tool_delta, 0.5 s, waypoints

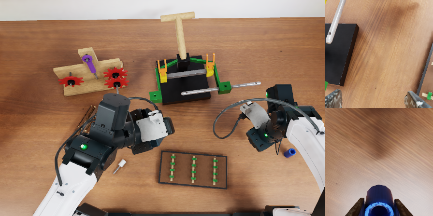R 272 818 223, -10 99 7, 85 4 53, 22. L -19 684 222, 66 65 38, 29 25 -93, 49. Camera 881, -2 93 37, 100 2 0

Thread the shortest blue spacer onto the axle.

R557444434535518507489 L500500500500500500499
